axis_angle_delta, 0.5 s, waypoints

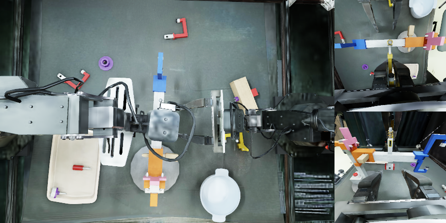R 6 -62 150, -3 98 -17, 100 3 2, 57. L 4 50 221, -4 -25 -97, -100 7 2, 9. Camera -3 -2 699, 7 -5 -100, 0 -100 5

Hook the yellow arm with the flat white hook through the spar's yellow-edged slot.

right position: 0.0 0.0 0.0; rotation: -0.73 0.67 -0.12 0.4; gripper: 5.8
left position: -0.1 -0.3 0.1; rotation: -0.10 0.92 -0.38 0.3; gripper: 0.0
